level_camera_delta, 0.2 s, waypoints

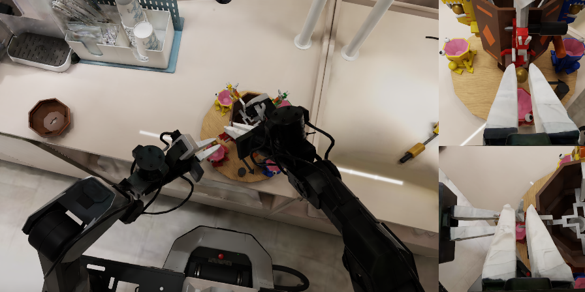R 29 729 255, -61 60 51, 78 33 53, 9. L -17 780 230, 79 31 53, 56 -1 -83, 15. Camera 935, 0 96 28, 100 0 0

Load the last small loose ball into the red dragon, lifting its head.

R500500500500500500491 L500500500500500500485
